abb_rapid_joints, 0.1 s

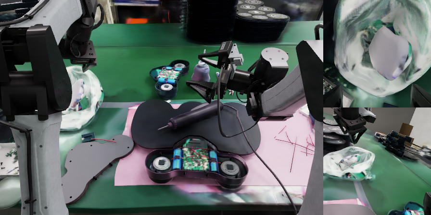R joints 1 112 54 68 -68 -8, 432 -57 213, 36 93 7, 88 -36 30, 98. L joints 2 124 127 -75 -26 -20, 477 313 195, 26 46 -85, 49 -82 -29, 65. Camera -116 13 541, 76 4 -64, 3 -100 -3
T_ROB_R: MoveAbsJ [0.7,111.7,53.7,68.3,-67.5,-8.0], vmax, fine, tool0;
T_ROB_R: g_MoveTo 97.7;
T_ROB_L: MoveAbsJ [2.1,124.1,127.3,-74.9,-26.5,-20.4], vmax, fine, tool0;
T_ROB_L: g_MoveTo 65.5;

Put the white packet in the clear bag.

T_ROB_R: g_MoveTo 98.2;
T_ROB_L: MoveAbsJ [2.0,124.0,126.6,-74.2,-26.4,-20.5], vmax, fine, tool0;
T_ROB_L: g_MoveTo 66.4;
